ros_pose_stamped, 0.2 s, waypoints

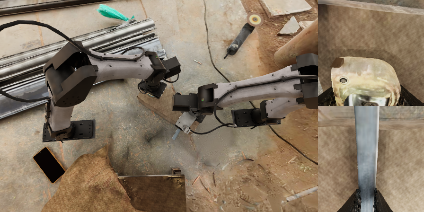R 39 -113 127, 1 -1 -100, 63 78 0, 16. L 151 48 126, -2 1 -100, -56 -83 0, 51. Camera -88 65 828, 24 -6 -97, -8 -100 4
right_pose: {position: {x: 0.0390, y: -0.1125, z: 0.1269}, orientation: {x: 0.335, y: 0.942, z: -0.001, w: 0.006}}
right_gripper: {position: 0.0155}
left_pose: {position: {x: 0.1509, y: 0.0475, z: 0.1263}, orientation: {x: -0.957, y: 0.290, z: 0.010, w: 0.002}}
left_gripper: {position: 0.0510}

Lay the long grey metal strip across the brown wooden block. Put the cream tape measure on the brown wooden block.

right_pose: {position: {x: 0.0375, y: -0.1124, z: 0.1262}, orientation: {x: 0.334, y: 0.942, z: 0.000, w: 0.001}}
right_gripper: {position: 0.0000}
left_pose: {position: {x: 0.1525, y: 0.0482, z: 0.1239}, orientation: {x: -0.957, y: 0.289, z: 0.004, w: 0.006}}
left_gripper: {position: 0.0110}
